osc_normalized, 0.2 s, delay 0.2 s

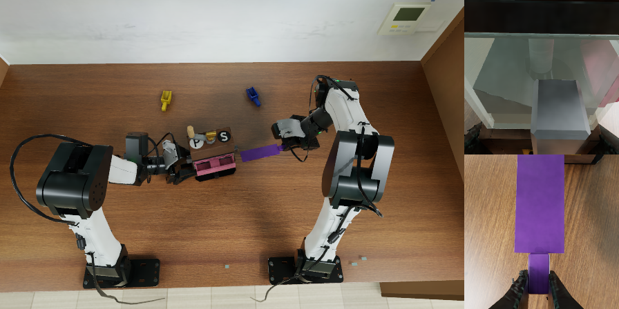R 341 -216 112, -10 49 -87, 98 22 1, 13. L 320 67 41, 21 -91 -36, -97 -23 0, 64. Camera -46 -36 878, 43 -2 -90, -2 -100 2

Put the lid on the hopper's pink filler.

[-0.010, 0.030, 0.000, 0.000, 0.000, 0.000, 1.00, 0.000, 0.000, 0.000, 0.000, 0.000, 0.000, 0.50]
